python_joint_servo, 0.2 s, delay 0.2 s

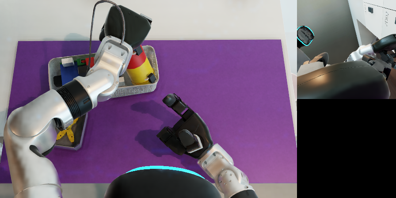R joints -7 -14 27 20 76 10 34, 261 -15 159, 9 33 94, 90 38 -22, 70, tips -33 40 137, -36 122 128, -56 41 57. L joints -68 37 -74 17 27 33 -16, 418 90 136, 17 14 -98, 89 -45 9, 56, tips 7 50 134, 7 115 137, 44 42 57. Camera 13 6 855, 37 4 -93, 8 -100 -1
right.servo_j([-0.129, -0.244, 0.473, 0.353, 1.321, 0.177, 0.597])
right.gripper.move(0.070)
right.move_thumb(-0.033, 0.040, 0.137)
right.move_index(-0.036, 0.122, 0.128)
right.move_middle(-0.056, 0.041, 0.057)
left.servo_j([-1.185, 0.645, -1.284, 0.301, 0.480, 0.577, -0.273])
left.gripper.move(0.056)
left.move_thumb(0.007, 0.050, 0.134)
left.move_index(0.007, 0.115, 0.137)
left.move_middle(0.044, 0.042, 0.057)

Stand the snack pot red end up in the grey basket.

right.gripper.move(0.076)
right.move_index(-0.035, 0.121, 0.128)
left.servo_j([-1.139, 0.591, -1.291, 0.366, 0.492, 0.566, -0.180])
left.gripper.move(0.011)
